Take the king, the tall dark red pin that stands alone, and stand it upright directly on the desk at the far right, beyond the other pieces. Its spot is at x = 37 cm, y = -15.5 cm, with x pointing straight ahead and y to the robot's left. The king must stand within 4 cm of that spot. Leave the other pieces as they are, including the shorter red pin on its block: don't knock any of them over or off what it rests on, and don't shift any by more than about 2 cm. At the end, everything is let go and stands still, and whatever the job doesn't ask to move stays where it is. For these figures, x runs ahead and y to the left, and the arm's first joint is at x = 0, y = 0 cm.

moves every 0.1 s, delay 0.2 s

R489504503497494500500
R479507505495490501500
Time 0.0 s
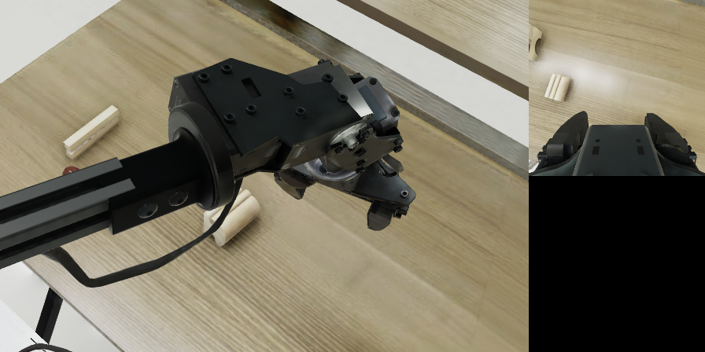C555 R513604315513595529409500541051

R467511509494487501500
R459513510493486501500
R452514513493485501500
R448515514493485501500
R447515514494485501500
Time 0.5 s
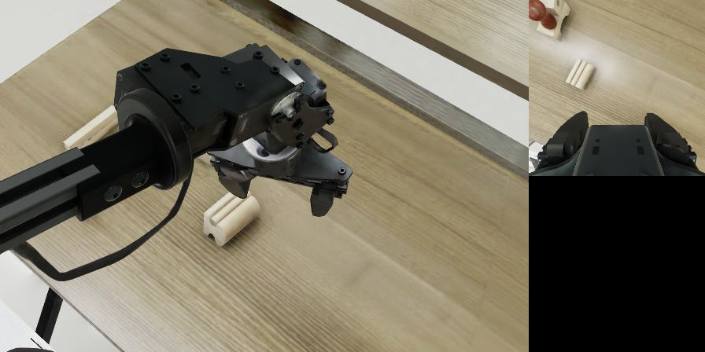C555 R500609320508597522403503522051

R447514514494485500500
R449515514494485500500
R448517514493485501500
R452517512492486501500
R455519511491485500500
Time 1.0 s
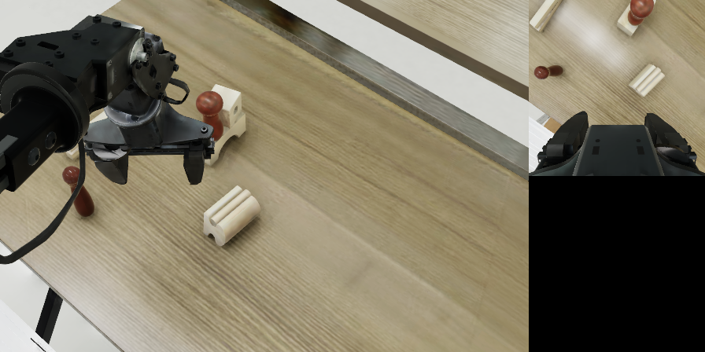C555 R474615329503599514400504497051

R464517510492485500500
R471515509493486500500
R482510507496493500500
R488508505
R496504504
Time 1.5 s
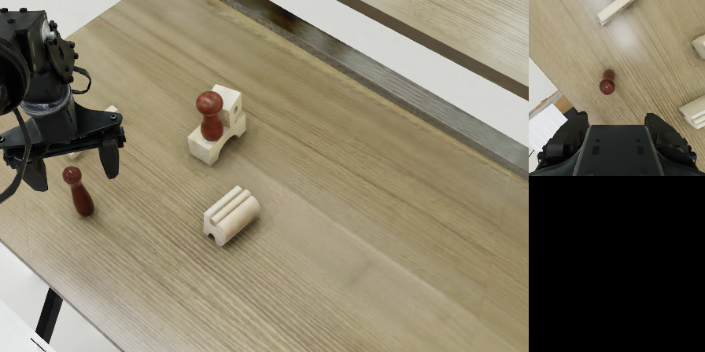C555 R456623333501600501404501472051

R499502503
R501500502
R501500502
R501500502
R501500502
R501500502
R501500502
R501500502
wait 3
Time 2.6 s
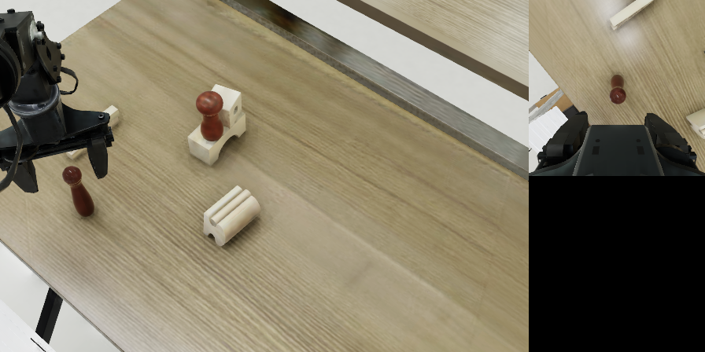C555 R454625334501600500405501470051

hold
R498508505
R497516510
R497519507
R497518505
R499513502499500500489
R499509500499500500489
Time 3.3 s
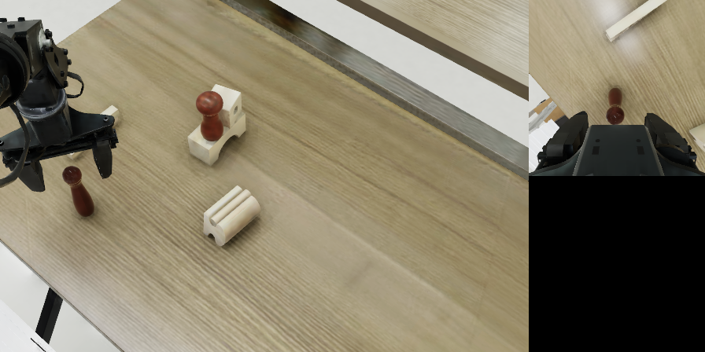C555 R453630338501600501404501471051

R499505499499500500463
R500503498499500500468
R500501498499500500481
R499501497499500500493
R500502497499500500493
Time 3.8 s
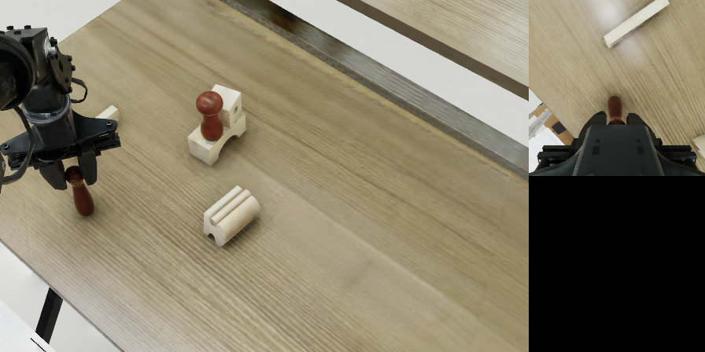C555 R453633339501600501404501471017

R500501497499500500493
R500493498
R500486498
R500474498
R501466499
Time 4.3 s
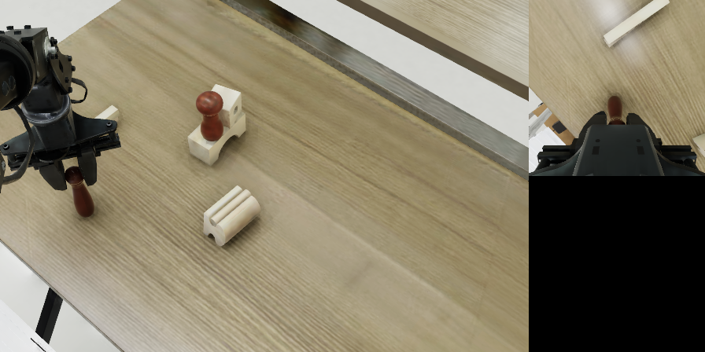C555 R453633339501600500404501471017

R509467499
R516473498
R510485497
R505493499
R501497499
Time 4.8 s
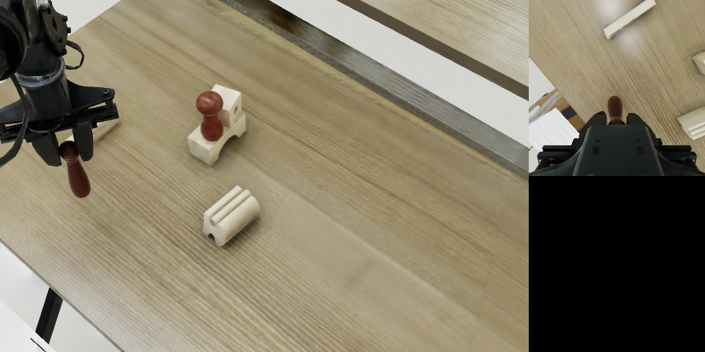C555 R455622338501600498405500470017

R501497498
R501498498
R501498498
R501497498
R501497498
R501498498
R501498498
R501498499
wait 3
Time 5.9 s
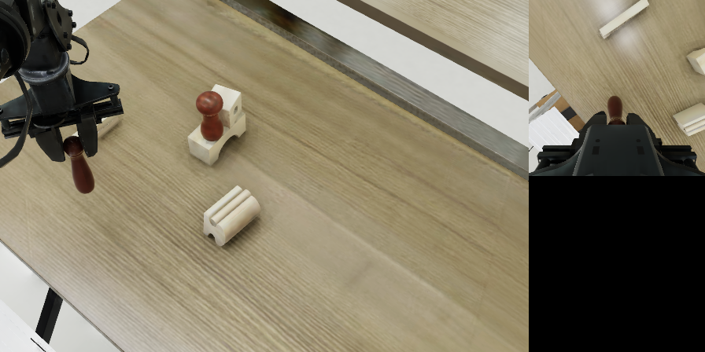C555 R456620338501600499404500471017

R514499497500505501490
R528499495500511501490
R538499494500514500490
R538499493500513500490
R533500492499511500490
R533500492499510500490
R535499492499510500490
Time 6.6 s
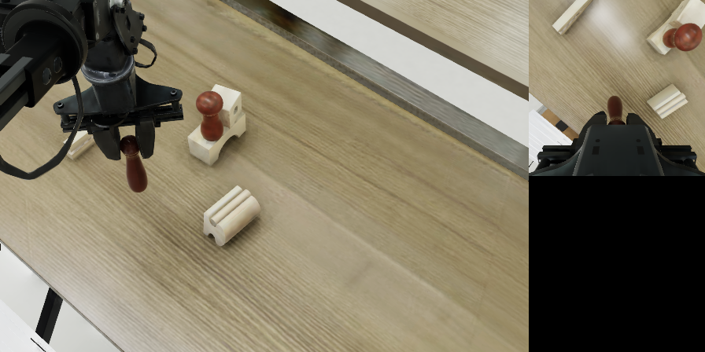C555 R471618336501600501401501487017

R537498492499511500490
R524500494499507500490
R525499497500507500490
R531499496500508501490
R537498494500510501490
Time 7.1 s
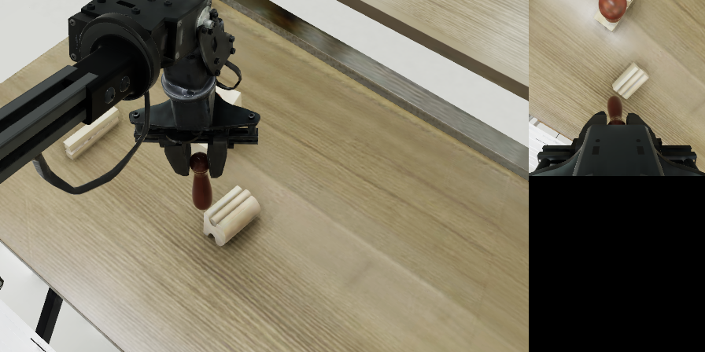C555 R485617332501600500400501501017

R526500496499508500490
R525502496499507501490
R531502495499508501490
R538502494499511501490
R524502496499508501490
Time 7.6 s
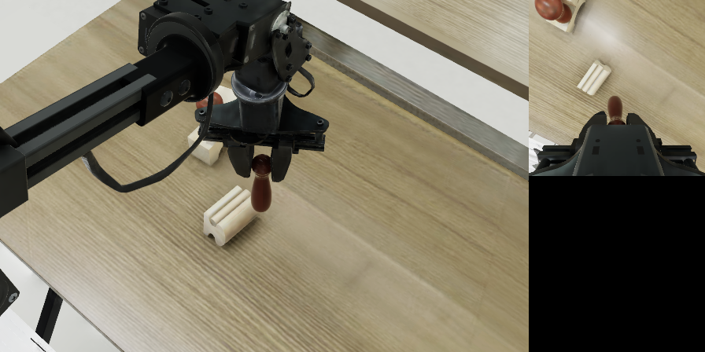C555 R500615329503600501401502513017

R524503497499507501490
R530504496499508501490
R537505494499510501490
R524505495499507502490
R524507496500506502490
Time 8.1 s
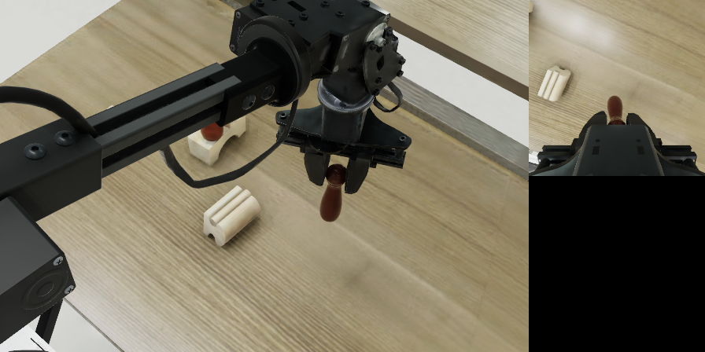C555 R513614327503600500403503526017

R530508496500508501490
R536510495499510501490
R524509496499507502490
R522513496500507502490
R527517496500509501490
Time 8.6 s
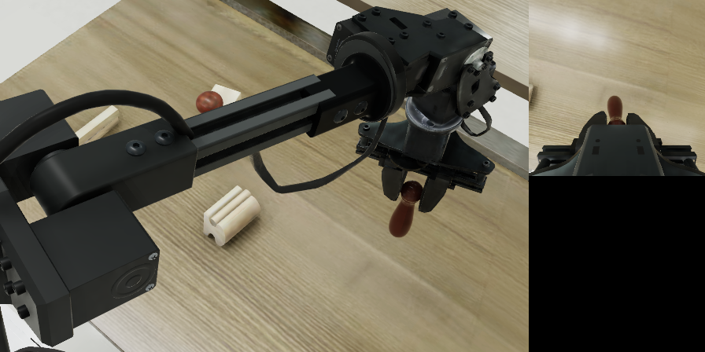C555 R530616324503600500408503540017

R532520495500511501490
R528527495500513502490
R524532497500515501490
R514524499500509501490
R507521500500509502490
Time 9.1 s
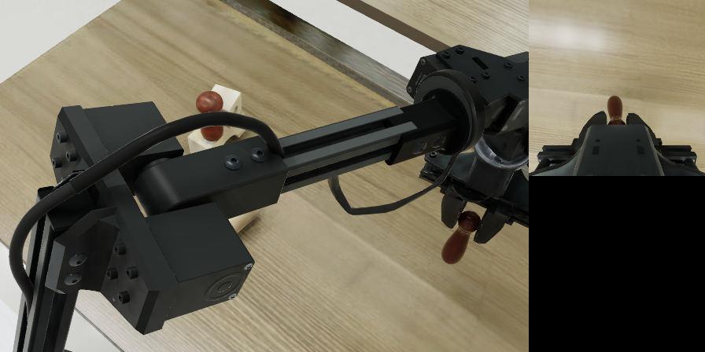C555 R542623321502600499416502554017

R505523501500513501490
R503522501500509501490
R501517501500503501490
R499510500
R499506500
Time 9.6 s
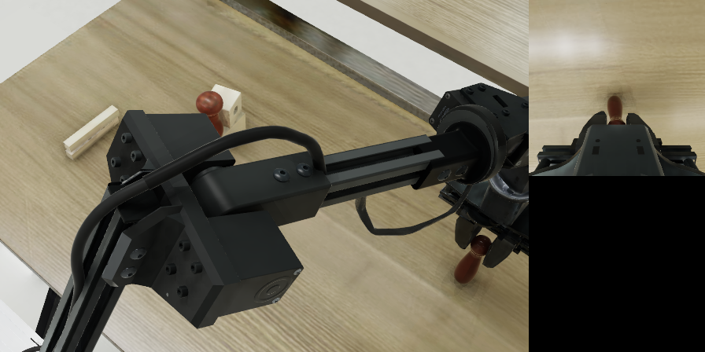C555 R547631321502600499425502566017

R499506500500501501520
R499506500500501501520
R498506500500501501514
R498506500
R498506500
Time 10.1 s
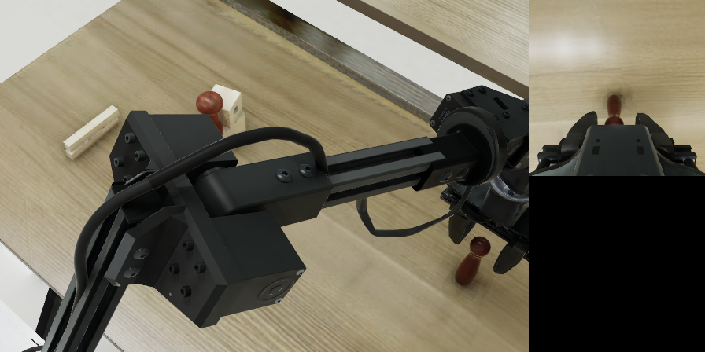C555 R547632321503600500425503566034

R498506500
R498506500
R498494500
R498482500
R498468500
R500459501
R501470502
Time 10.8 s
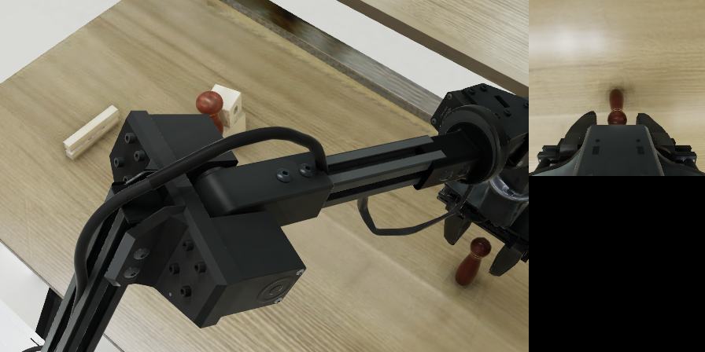C555 R546631320500600498425501566035

R502489502
hold
hold
hold
hold
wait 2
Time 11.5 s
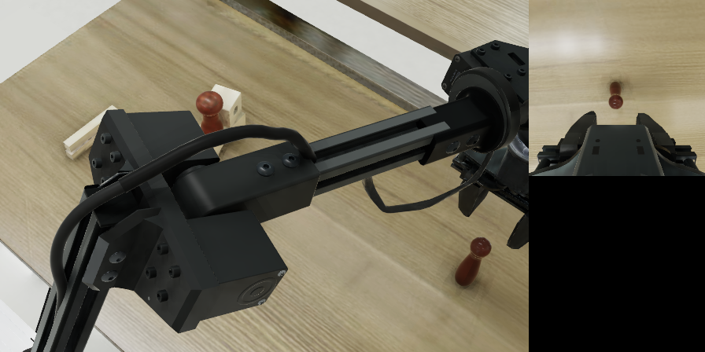C555 R546620321501600499425502567035

hold
hold
hold
hold
hold
